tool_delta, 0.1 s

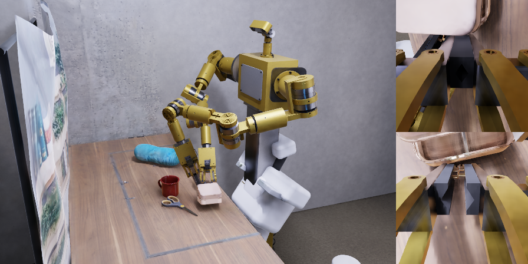R 52 882 1549, 4 80 -60, -100 6 1, 10. L 4 821 1538, 34 94 5, -92 35 -17, 0. Camera 907, 0 34 94, 100 0 0

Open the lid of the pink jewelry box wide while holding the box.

R495504501499499500490 L502497490500500500500
